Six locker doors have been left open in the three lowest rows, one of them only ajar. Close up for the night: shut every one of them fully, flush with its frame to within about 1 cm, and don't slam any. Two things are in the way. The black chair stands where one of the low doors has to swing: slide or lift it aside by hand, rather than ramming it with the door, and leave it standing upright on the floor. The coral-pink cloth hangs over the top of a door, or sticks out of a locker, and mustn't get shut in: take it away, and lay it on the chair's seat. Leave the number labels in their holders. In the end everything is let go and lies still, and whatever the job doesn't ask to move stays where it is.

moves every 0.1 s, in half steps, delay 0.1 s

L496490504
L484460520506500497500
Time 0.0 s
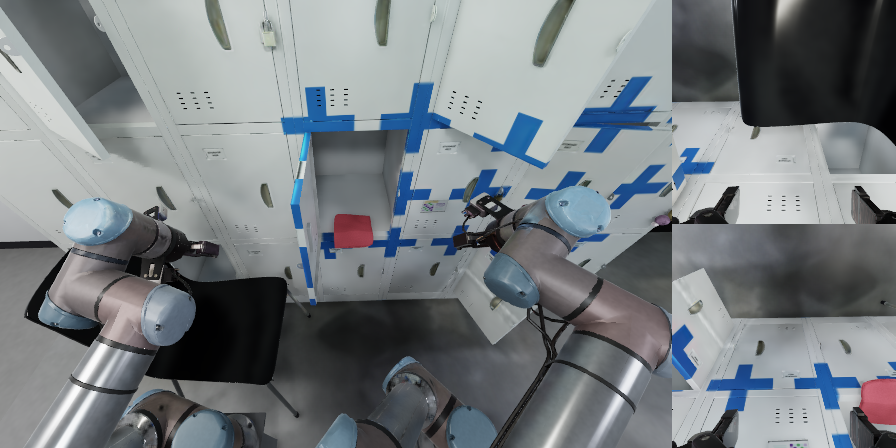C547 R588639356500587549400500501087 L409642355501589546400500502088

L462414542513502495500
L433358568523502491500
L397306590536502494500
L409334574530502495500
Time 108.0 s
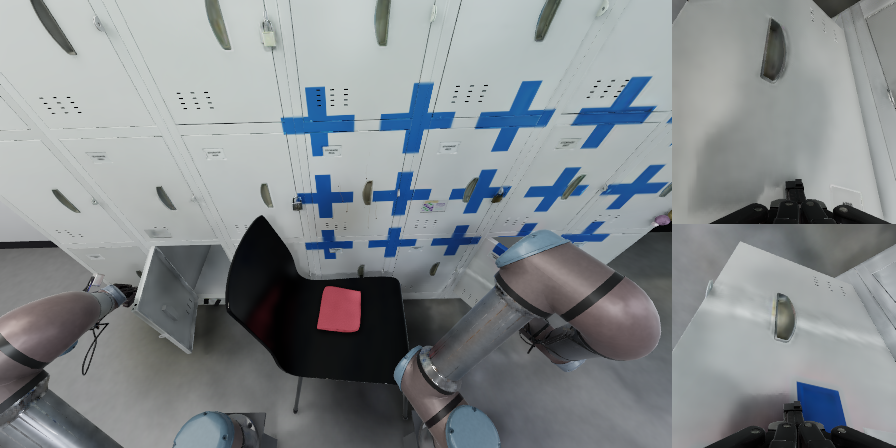C547 R679734387538573556416501555000 L312731382554553565422503562000

R532498513504498498500 L545494503502490502500
R532498513 L543494505502490502500
R532498515504496498500 L545494507502490504500
R534496516 L547494509502490504500
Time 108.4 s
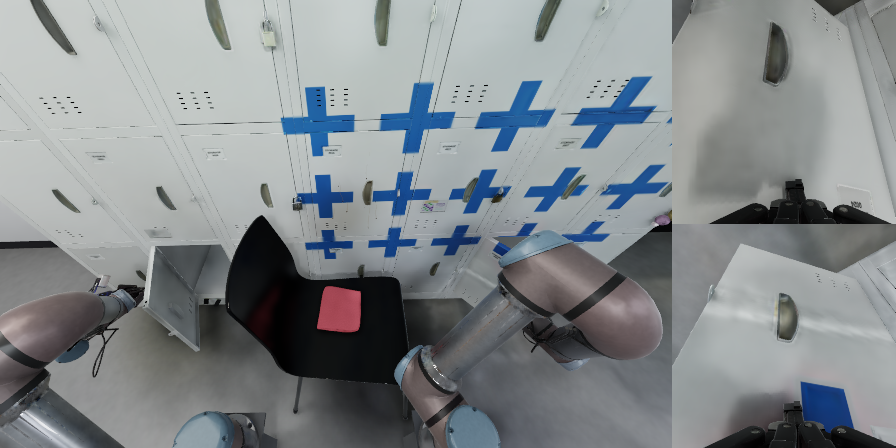C547 R682735388538573557416501554000 L317731382551553568419502559000

R534496516504496498500 L549496511502490504500
R534496518 L551496511502488504500
R534498518504496498500 L551496511500488504500
R530498515 L543494509500490504500
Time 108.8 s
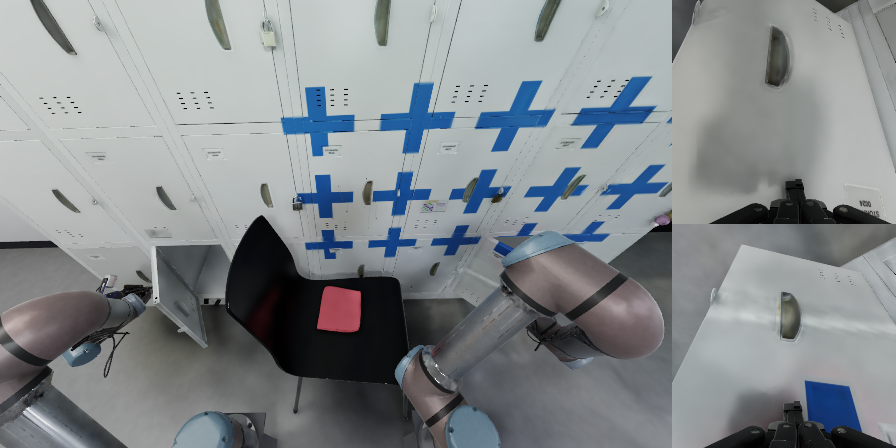C547 R686734390538572559415501553000 L323731383547553571416501555000

R530498515 L543494511500490504500
R530498517502496498500 L542494516502492504500
R530498519 L544494517502490504500
R530498521504496498500 L546494519502490504500
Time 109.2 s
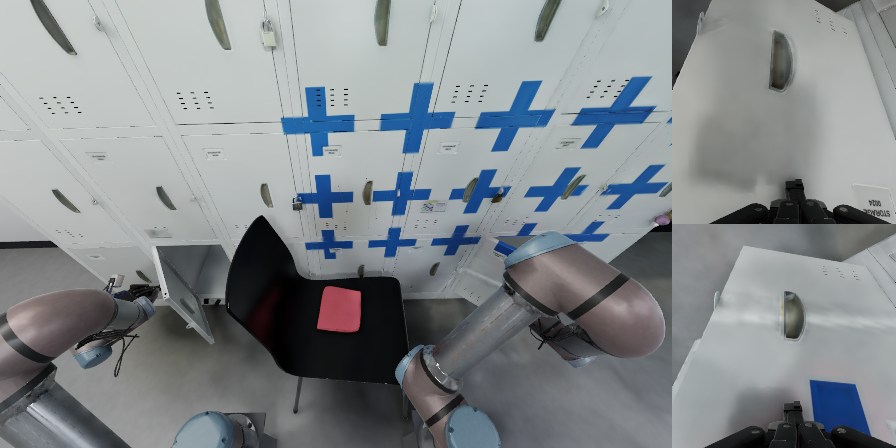C547 R690734392537571560414501552000 L329731384542554573414499551000

R532498521 L546494519502490504500
R532498521 L549494521502490504500
R532498521504496498500 L549494521502490504500
R526498517 L540494518500492502500
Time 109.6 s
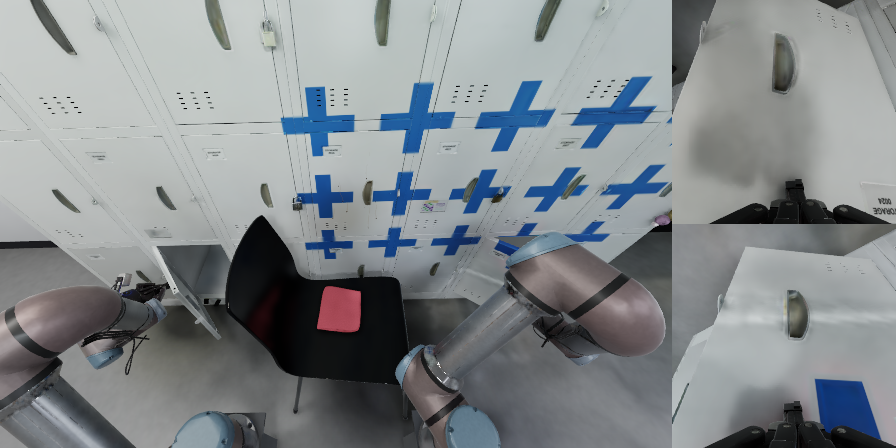C547 R693734395537570562414501550000 L334731386538554575412498547000

R528498517 L540494520500492502500
R530498517 L539494522500492502500
R526498521504498500500 L541494526502492504500
R527498523 L543494527502490504500
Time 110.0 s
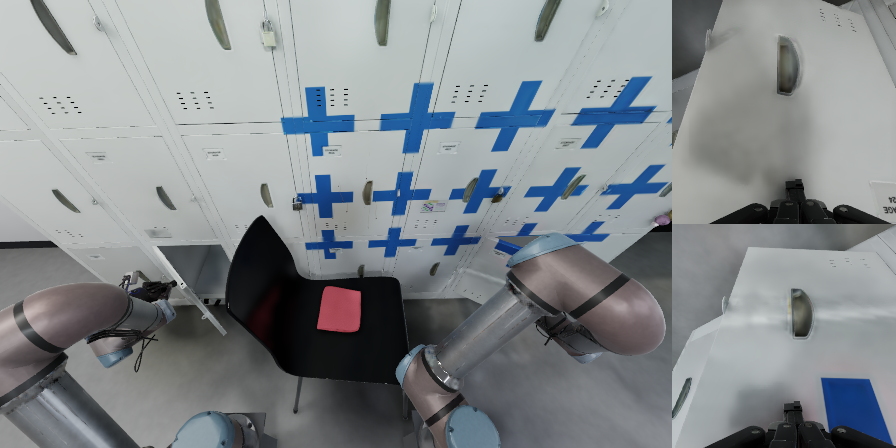C547 R696734397537569562413501550000 L339731388535554576410497543000

R527498525504496498500 L543494527502490504500
R529498525 L543496527502490504500
R529498525504496498500 L543496527500490504500
R524498521 L537496524500492502500
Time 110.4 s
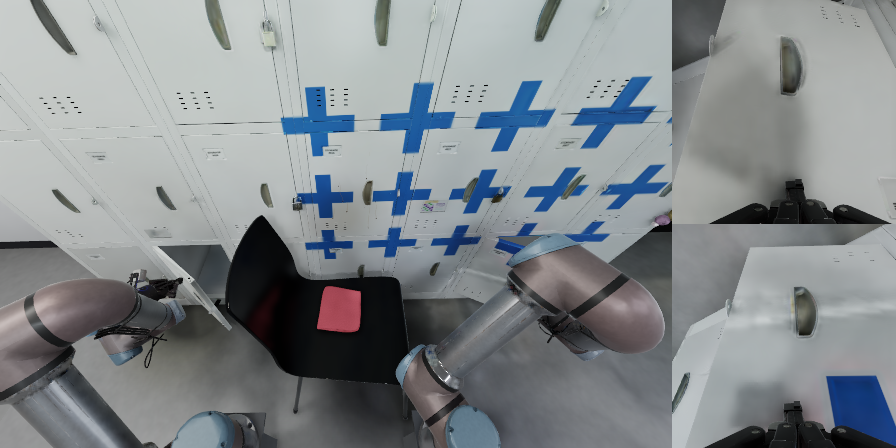C547 R699734399536568563413501549000 L343730391531554578408496540000

R524498521 L537496526500492502500
R524498521504496500500 L535496530500492502500
R525498523 L538494532502492502500
R525498525 L538494534502492504500
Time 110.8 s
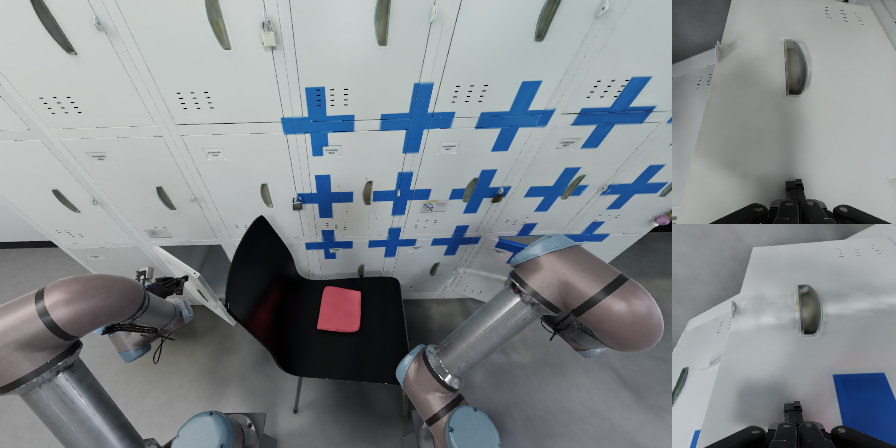C547 R702734402536567565412501548000 L348731394528555579407495536000

R525498527504496498500 L538494536502492504500
R525498527 L540496536500492504500
R525498529 L540498536500492502500
R521498526 L533498531500494502500
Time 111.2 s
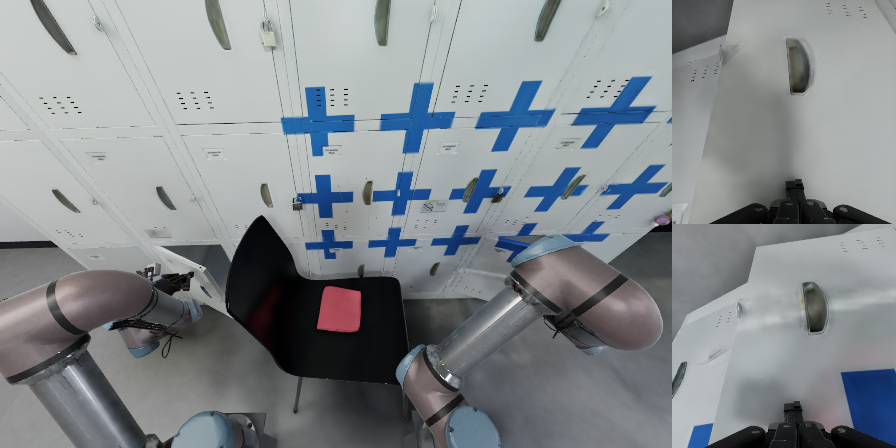C547 R705734405536566566412501547000 L352730397524555580406494533000

R519498526502496500500 L532498533500494502500
R519498526 L530498533500492502500
R519498528504496500500 L532498537500492502500
R519500530 L532498539500492502500
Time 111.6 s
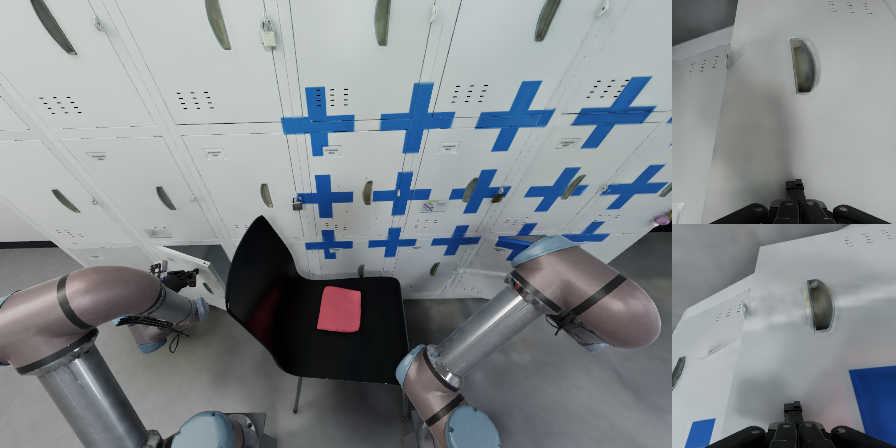C547 R708734408535566567411501546000 L356730402521555581405493530000

R520500532 L533498541502492502500
R518500532504496500500 L533498541502492504500
R517498530 L532498539502492504500
R515498529 L530498535500492502500
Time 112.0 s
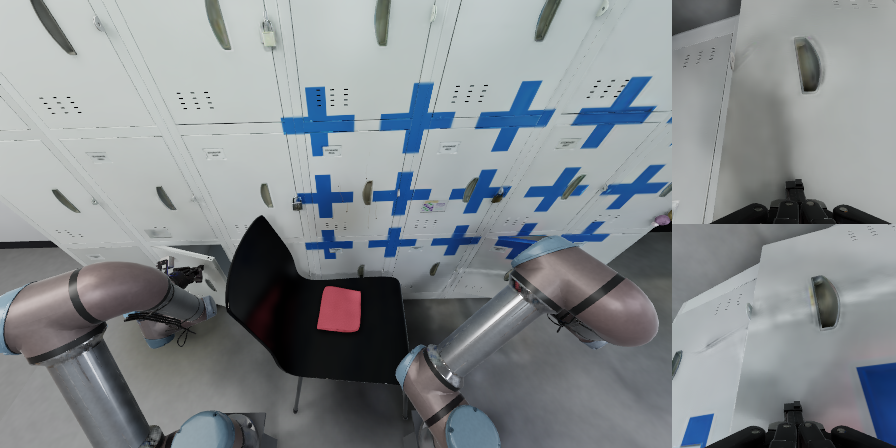C547 R711734411535565568411501545000 L359730405518555581404492527000

R513498527 L526498533500494502500
R513498525502496498500 L524498534500494502500
R511500525 L520498532
R509500523 L517498530500496502500
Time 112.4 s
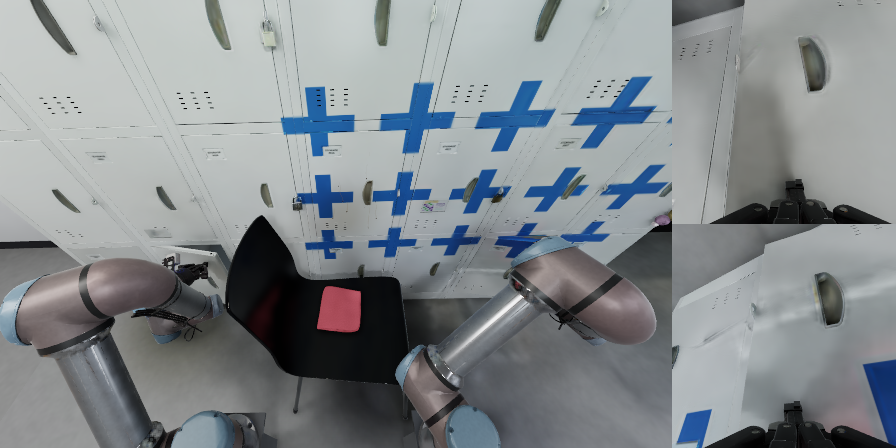C547 R713734414534564569410500544000 L362730410515556582403491523000

R508500521 L515498531
R506500521 L515498527502496502500
R506498519 L515496525
R504498518502498500500 L513496523
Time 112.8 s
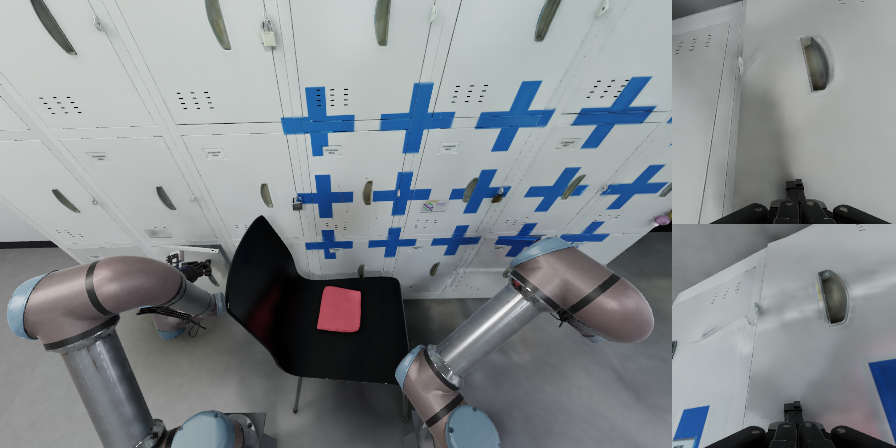C547 R714734416534564569410501543000 L364730412513556582403491522000

R504498516 L512496521500496502500
R503500514 L510496521
R503500514 L510496519
R501500512 L508496517
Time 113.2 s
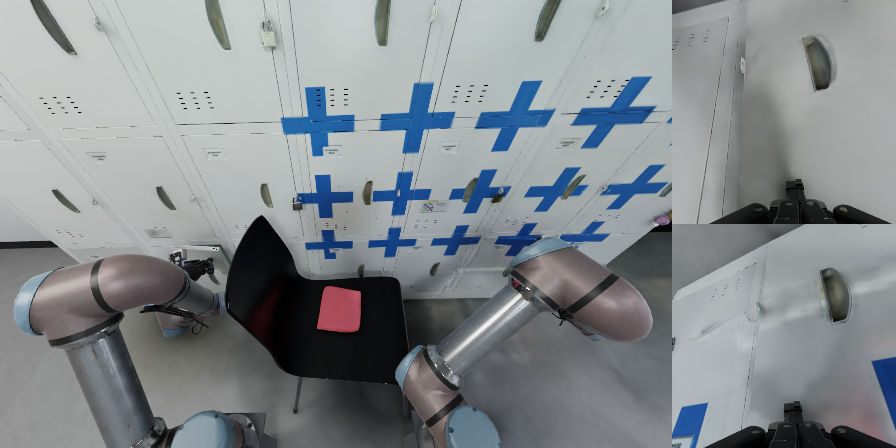C547 R715734417534564569410501543000 L365731414512556582403490521000

R501500512 L508496515
R501500512 L508494515
R501500510 L507496513502498500500
R501500510 L507496513
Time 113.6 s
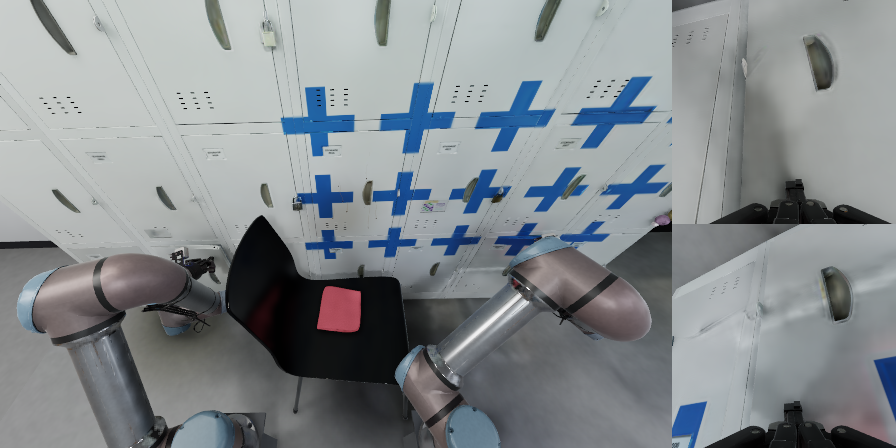C547 R715734418534563570410501543000 L365730416511556582403490520000

R501500510 L507496511
R501500508 L505496511
R501500508502498500500 L505496511
R501500508 L505496511
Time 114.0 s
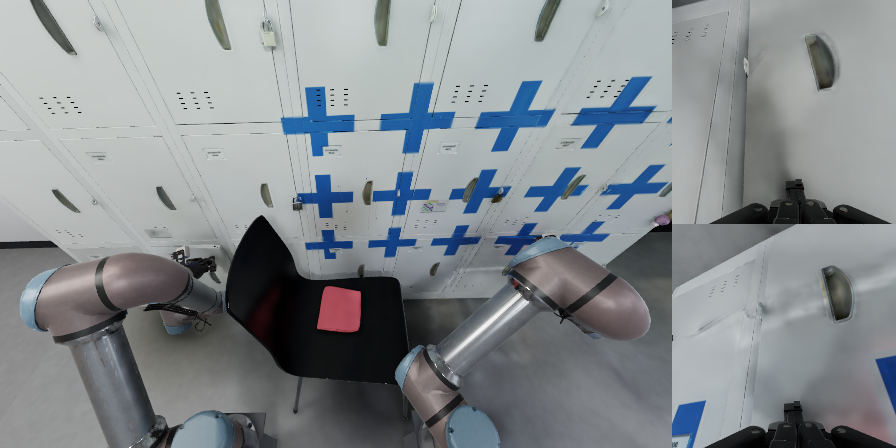C547 R716734419534563570410501543000 L366730417511556582402490519000

R501500508 L505496513500498502500
R501498510 L507496513
R501498508 L507496513
R501498508 L507496511
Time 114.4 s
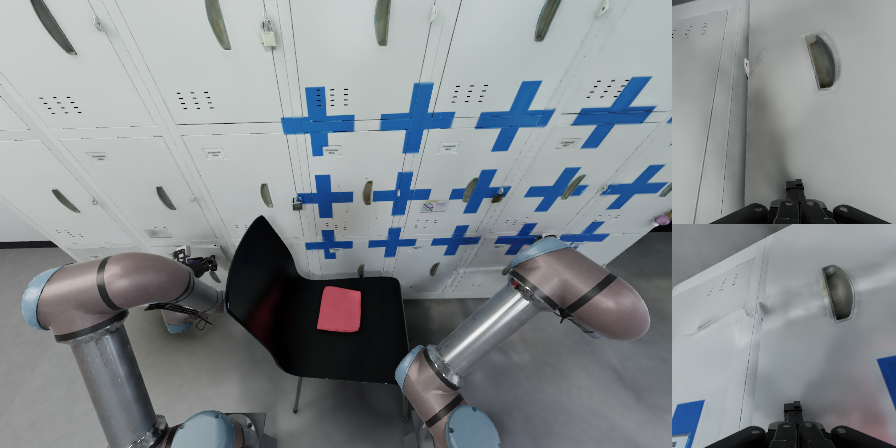C547 R716734420533563570410500543000 L366730418510556582402490519000

R499498508 L505496510
R499498506 L503494508
R497500506 L503494508
R497500506 L503494506
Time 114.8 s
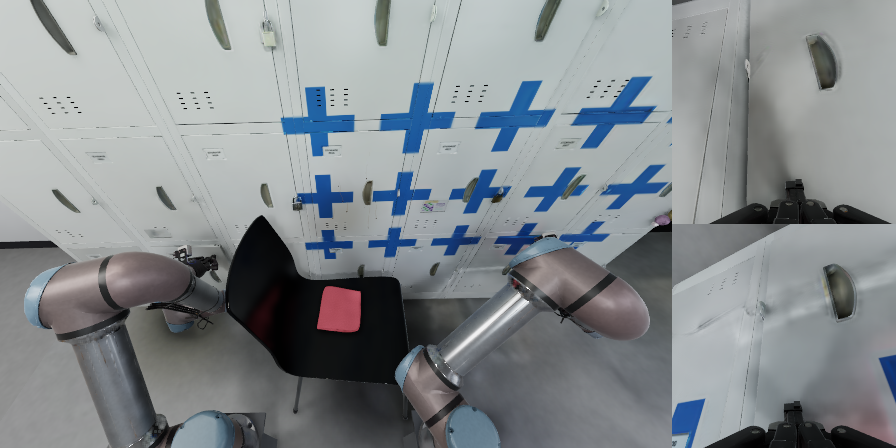C547 R717734420533563570409500543000 L367731418509556582402490518000

R496500504 L503494506
R496500504 L503494506
R496500504 L503494506
R496500504 L502494504
R496500504 L503494506
R496500504 L503494508
R496500504 L503494508
R496500504 L503494510
R496500504 L503494512
R496500504 L503494510
R496500504 L501496510
R496500504 L501496510
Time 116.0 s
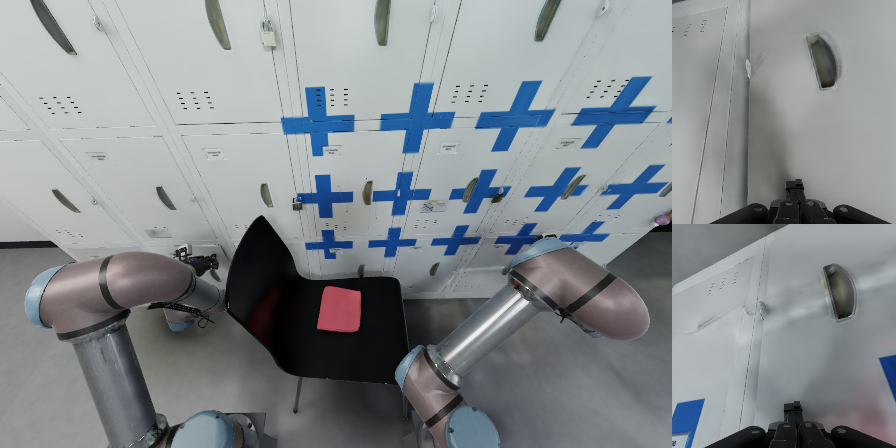C547 R717734420533563570409500543000 L367730419509556582402489518000

R496500504 L501496510
R496498504 L501496510
R496500504 L501496510
R496500504 L501496510
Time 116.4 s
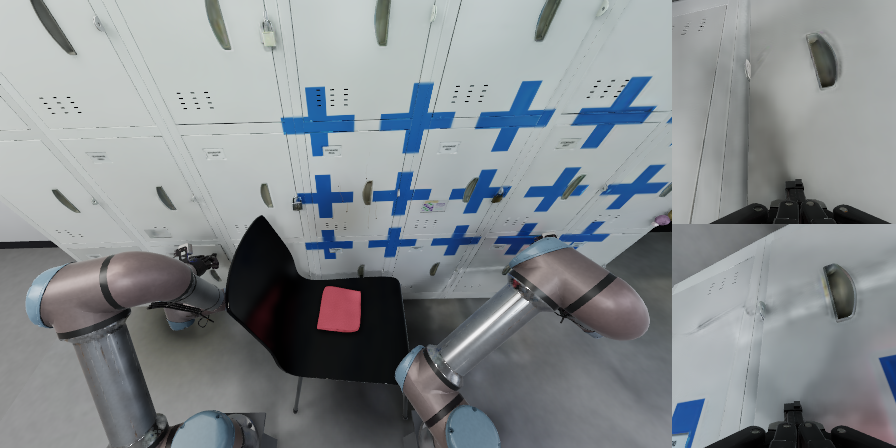C547 R717734420533563570409500543000 L367730420509556582402489518000

R496500504 L501496510
R496500504 L501496510
R496500504 L501496510
R496500504 L501496510
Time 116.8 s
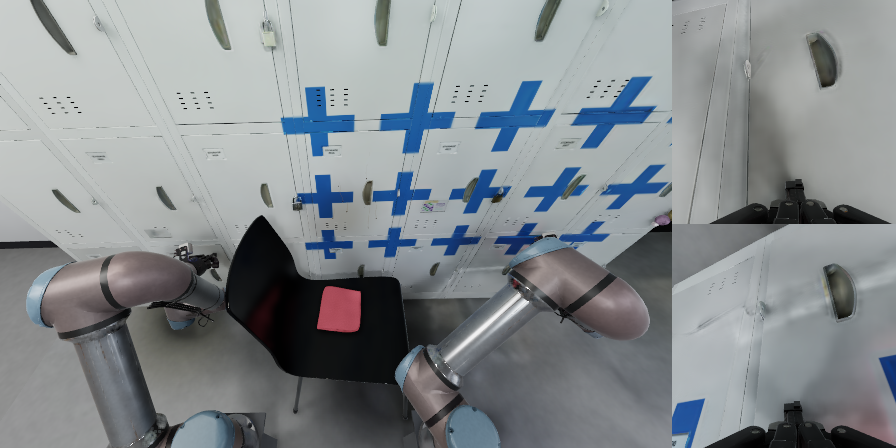C547 R717734420533563570409500543000 L367730420509556582402490518000

R496498504 L501496512
R496498504 L500500500
R496500504
R496500504 L500500498
R496500504
R496500504 L500496502
R497498506
